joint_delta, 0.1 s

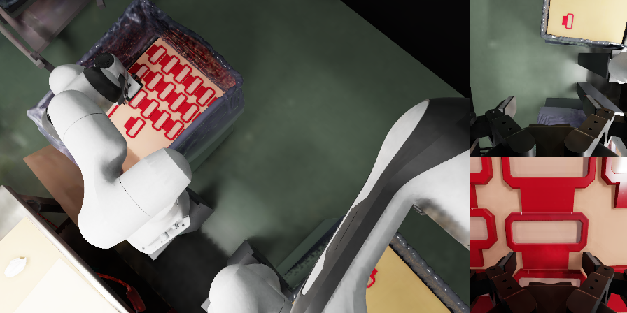R joints 82 97 -11 -70 40 163 85, -199 -698 -381, 1 0 -100, 100 8 1, 82. L joints 0 -33 -1 -119 -1 87 44, -368 191 517, -4 1 -100, 100 1 -4, 85. Camera -102 6 1079, -13 -12 -98, -67 74 0

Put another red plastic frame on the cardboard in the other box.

R500487501486501501496459
